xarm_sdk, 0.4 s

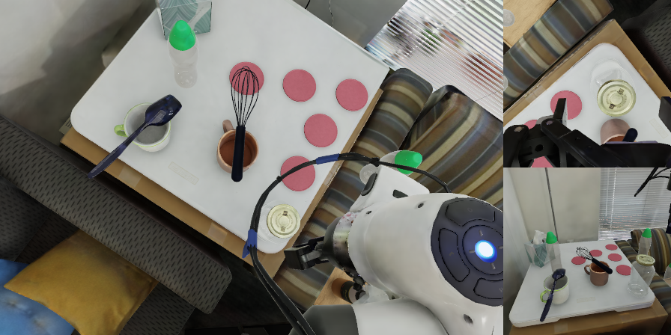R 430 17 294, -4 -5 -100, -28 96 -3, 88. Camera 456 216 852, 17 -15 -97, -2 -99 14
arm.set_servo_cartesian([430.0, 17.1, 293.7, -178.1, -2.9, -164.0])
arm.set_gripper_position(850)

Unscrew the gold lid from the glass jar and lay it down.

arm.set_servo_cartesian([469.2, 48.9, 245.0, -180.4, -0.1, -164.7])
